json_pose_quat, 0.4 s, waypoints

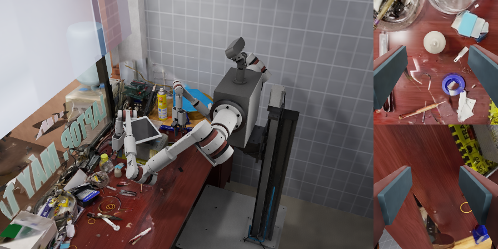R 413 -111 140, 1 0 -100, 92 -38 1, 49. L 656 198 120, 17 0 -99, 9 -100 1, 62. Base. Camera -268 1423 1375, 31 -76 -56, -92 -38 0
{"right": {"position": [0.413, -0.111, 0.140], "rotation": [0.003, 0.831, 0.557, 0.002], "gripper": 0.049}, "left": {"position": [0.656, 0.198, 0.120], "rotation": [0.002, 0.995, 0.043, 0.085], "gripper": 0.062}, "base": [0.000, 0.000, 0.000]}

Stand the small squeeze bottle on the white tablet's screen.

{"right": {"position": [0.352, 0.019, 0.071], "rotation": [0.001, 0.886, 0.464, 0.000], "gripper": 0.050}, "left": {"position": [0.660, 0.205, 0.116], "rotation": [-0.003, 0.996, 0.003, 0.087], "gripper": 0.063}, "base": [0.000, 0.000, 0.001]}
